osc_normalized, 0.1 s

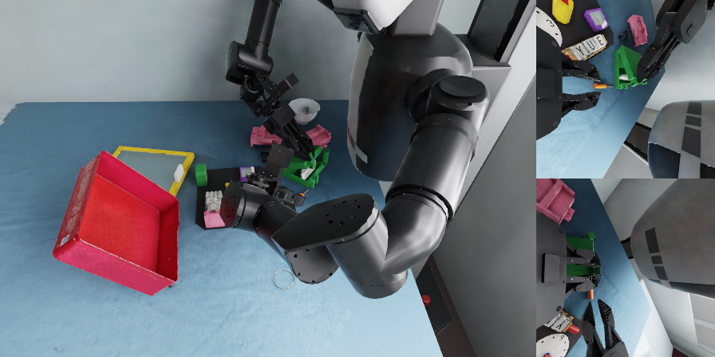R 186 -50 108, -64 44 -63, 57 82 -1, 14. L 231 48 45, -47 -63 -62, -80 60 0, 24. Camera 315 703 724, -1 -73 -68, -100 1 0

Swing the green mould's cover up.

[0.021, -0.011, 0.027, 0.040, 0.055, -0.005, 1.00, 0.000, 0.000, 0.000, 0.000, 0.000, 0.000, 0.48]
